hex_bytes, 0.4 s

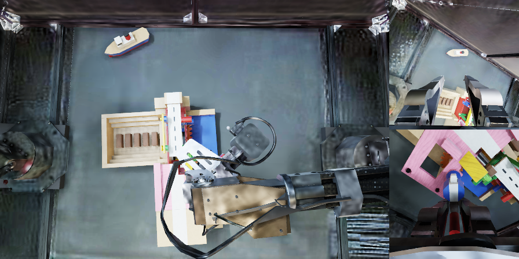R 45 498 -21, 17 97 17, -71 0 70, 13. L -358 304 199, 25 86 44, 82 -43 38, 32. Camera 699, 0 99 12, 100 0 0

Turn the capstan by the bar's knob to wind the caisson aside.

82B7EC7E67FB80D8077F580080080080080080078A
